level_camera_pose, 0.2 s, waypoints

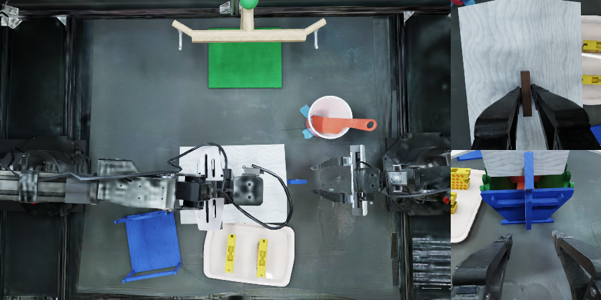R 189 805 -16, -90 43 -2, -2 0 100, 44. L -5 717 -25, 46 89 0, 2 0 -100, 10. Camera 900, -2 100 7, 100 2 0
R547701246410543498498500600044 L499679244546589500502500400010

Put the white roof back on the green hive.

L498684244544590501502500400000
